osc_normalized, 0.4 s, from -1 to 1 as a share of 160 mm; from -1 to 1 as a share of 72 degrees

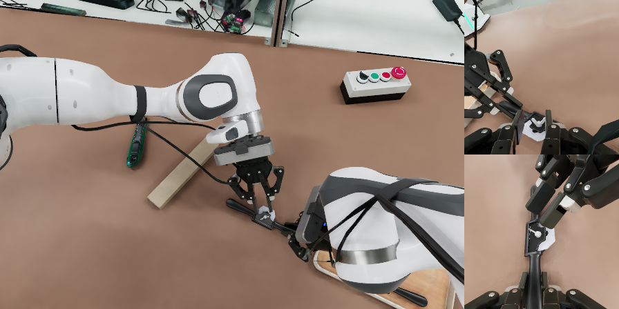R 363 -95 15, 16 55 -82, 96 -28 0, 19. L 395 -25 55, -72 -37 -59, -25 93 -28, 30. Camera 158 5 771, 45 8 -89, 17 -98 0

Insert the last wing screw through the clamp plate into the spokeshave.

[0.015, -0.008, 0.244, 0.024, 0.082, -0.004, 1.00, 0.229, 0.120, 0.403, 0.000, 0.000, 0.000, 0.32]
